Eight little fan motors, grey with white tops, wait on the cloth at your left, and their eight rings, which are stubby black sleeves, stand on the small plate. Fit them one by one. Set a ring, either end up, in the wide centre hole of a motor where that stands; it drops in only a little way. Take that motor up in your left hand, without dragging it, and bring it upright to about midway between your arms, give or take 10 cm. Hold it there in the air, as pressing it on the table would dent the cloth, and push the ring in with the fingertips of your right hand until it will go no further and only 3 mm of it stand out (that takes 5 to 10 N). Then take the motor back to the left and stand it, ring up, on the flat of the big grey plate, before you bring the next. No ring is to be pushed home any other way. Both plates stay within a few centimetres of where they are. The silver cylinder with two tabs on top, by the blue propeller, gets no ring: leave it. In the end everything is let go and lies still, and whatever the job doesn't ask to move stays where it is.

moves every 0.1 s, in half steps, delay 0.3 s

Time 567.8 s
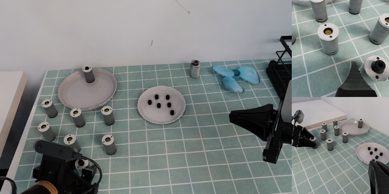C548 R534595323418532548551501586000 L456636319523565573595500470043

L500500500500500500470
L500500500500500500470
L500500500500500500483
L500500500500500500485
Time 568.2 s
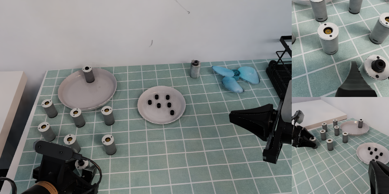C548 R534595323418532548551501586000 L455636319523565573595500470031

L500500500500500500485
L500500500500500500485
L500492500
L500484500
L500462500
L500440503
L506416508
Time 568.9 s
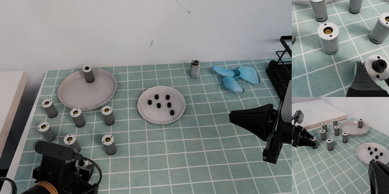C548 R534595323418532548551501586000 L455636319523565573595500470030

L511402511504502499490
R489500503500494500500 L533406515504510499490
R479502504500492500500 L552418518504516496490
R448502510500482500500 L589438526507524496490
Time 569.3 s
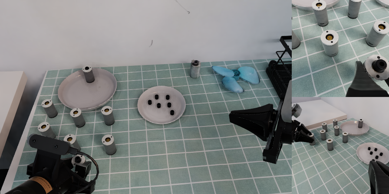C548 R534595323418532548551501586000 L455628318523566572595500470030

R422504513500474500500 L615450532508532494490
R395504520503466500500 L637464537508534494490
R381506523503462500500 L647476539506534494490
R379510523503464500500 L643482537508530494490
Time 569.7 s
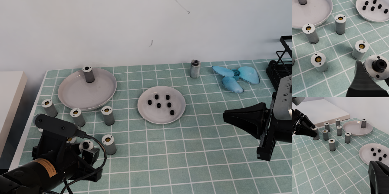C548 R528596324415532542545502589000 L467617322532564569591501458030

R384512518500466500500 L636480539508526491490
R404514509500474500500 L613482533508520494490
R421514503500480500500 L595482529507514493490
R445510499500486500500 L565482519507510493490
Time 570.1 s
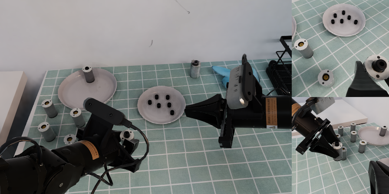C548 R512598329409532527528500596000 L486618326543564563582500443030

R463508497500490500500 L544482515504506493490
R480502497 L527480513504502493490
R489500497 L521476510504502493490
R493498496 L516476507506500494490
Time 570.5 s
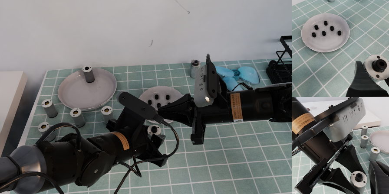C548 R500601330407532517518501598000 L499619329549563560577501436030

R494498494 L514476508504500493490
R494498494 L513476507506500494490
R494498494 L513476507504498493490
R494498494 L511476508506500494490
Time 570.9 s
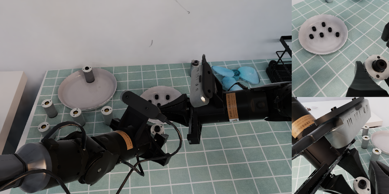C548 R499601331407532516517501598000 L500619330550563559576501436030

R494498494 L513476507504500493490
R496496496 L513478507504500493490
R497498497 L513478507504500493490
L511476508506500494490
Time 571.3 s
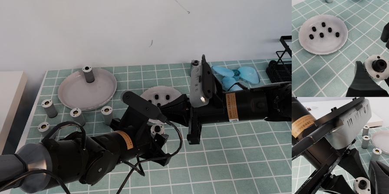C548 R498601330407532516517501599000 L500619330549563560577501436030

L511476508506500494490
L511476508506500494490
L511476508506500494490
L511478508504500493490
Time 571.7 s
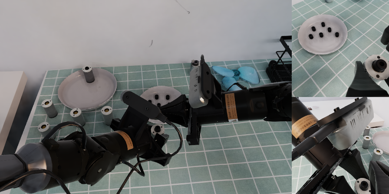C548 R498601330406532515516501599000 L501619330550563559576500436030

R497512497 L511478508504500493490
R494526494 L511476508504498493490
R494532494 L510476510506498494490
R499532496 L510478510506500494490
R503532497499500499500 L513472510507500493490
R506532497499500496500 L516464513507498490490
R507542496497502494500 L517456517510500490490
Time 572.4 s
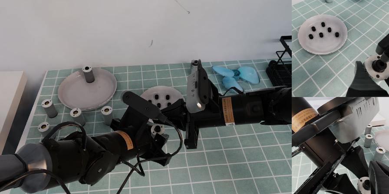C548 R497605329406532514516501599000 L501619330550563559576501435030

R510550496496502493500 L520448520513500487490
R511556494496502490500 L520442520514500486490
R514568494493502487500 L523432522517500483490
R516574493493504484500 L526422525521500481490
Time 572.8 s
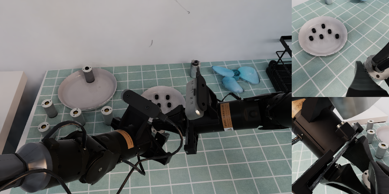C548 R497608329407533514515501599000 L501619330550563560576500436030

R518576493491504483500 L526416528522498480490
R518570493491504483500 L526416528522500480490
R518566490491504483500 L527416527522500480490
R511536494493502490500 L520436520515498484490
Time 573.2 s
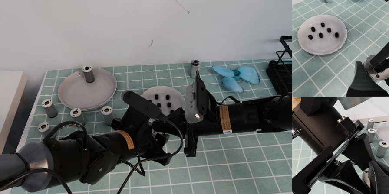C548 R497610329406532514515500599000 L501619330550563559576501435030

R506506500496502496500 L516458513508498489490
R503492500496502499500 L511468508506500491490
R501480501499502501500 L510478504504500493490
R504460504 L509476506504500493490
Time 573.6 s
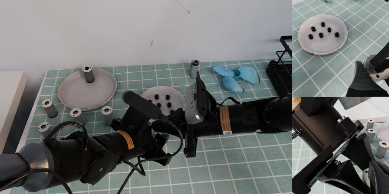C548 R497611329406532514515501599000 L501620330550563559576501435030

R507442507 L509474506506498494490
R534438517503510500500 L507476507506498494490
R560446528504518499500 L507476507506500494490
R555468527503516497500 L509474506504500493490
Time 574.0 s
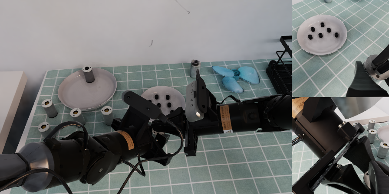C548 R497608328406532513514503599000 L501619330550563559576500435030

R537488517500512497500 L509474506504500493490
R518500507500506497500 L509476506504498493490
R511504503 L507476507506498494490
R511502506 L507474507506498494490
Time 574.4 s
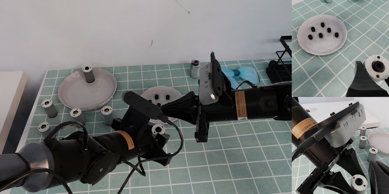C548 R502599331407531518519501598000 L501619330550563559576500435030

R511502506 L509474506506500494490
R511500506 L509476506504500493490
R511502506 L510476504504500493490
R510502504 L509474506504500493490
